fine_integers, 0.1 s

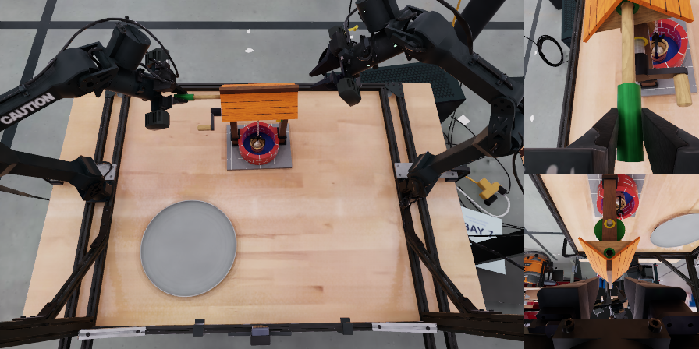R 168 -135 314, -2 77 -64, -100 -3 0, 32. L 162 181 258, 24 -62 -74, -96 -2 -29, 16. Camera -304 6 933, 36 -2 -93, -2 -100 2
16841,-13520,31371,-17323,16810,8090,3154,16156,18113,25752,18304,-20014,9657,1593

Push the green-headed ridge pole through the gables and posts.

16835,-13516,31361,-17343,16816,8084,3204,16149,17033,25837,18324,-19905,9661,0
